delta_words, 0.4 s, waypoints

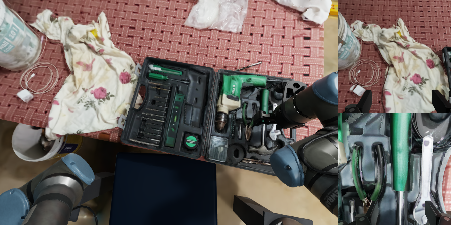R 322 667 114, -2 100 -6, 98 1 -19, 72. L -479 309 237, 6 89 46, 99 1 -15, 88. Camera 737, -6 97 24, 100 6 0

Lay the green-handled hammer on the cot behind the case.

R down 19 near 1 tipaway 0 close 50
